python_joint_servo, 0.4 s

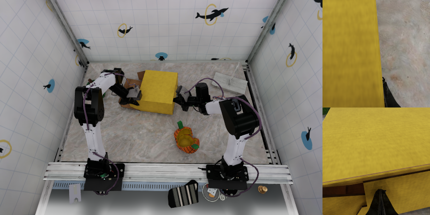R joints 20 110 49 26 -45 -25, 381 -50 84, 33 86 -39, 93 -36 -1, 0. L joints -7 122 91 -67 38 99, 361 163 77, -16 -60 -78, -97 22 2, 3. Camera -165 -14 946, 50 4 -87, 2 -100 -3
right.servo_j([0.356, 1.917, 0.864, 0.459, -0.789, -0.441])
right.gripper.move(0.000)
left.servo_j([-0.119, 2.125, 1.588, -1.164, 0.666, 1.729])
left.gripper.move(0.003)

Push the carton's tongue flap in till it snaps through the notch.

right.servo_j([0.399, 1.961, 0.894, 0.440, -0.756, -0.442])
left.servo_j([-0.129, 2.128, 1.593, -1.176, 0.691, 1.745])
left.gripper.move(0.000)
